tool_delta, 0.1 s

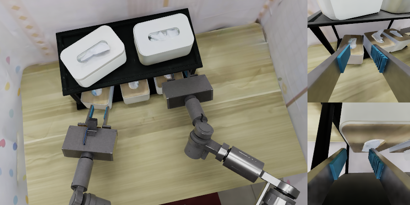R 83 953 399, -17 55 82, -98 0 -21, 43. L -174 919 244, 8 41 91, 100 0 -9, 41. Camera 1063, 0 96 28, 100 0 0

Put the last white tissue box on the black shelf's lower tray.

R499499450500501500499 L500500500500500500499
